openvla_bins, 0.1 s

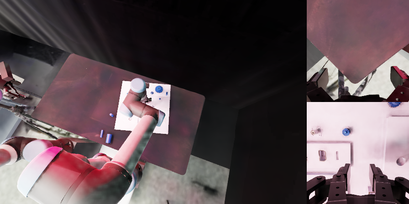R -77 3 933, -1 30 95, 100 9 -2, 27. L -725 -64 730, 0 30 95, 51 82 -26, 85. Camera 976, 0 -30 -95

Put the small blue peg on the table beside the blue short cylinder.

148 122 131 128 128 128 82 128 128 128 128 128 128 255
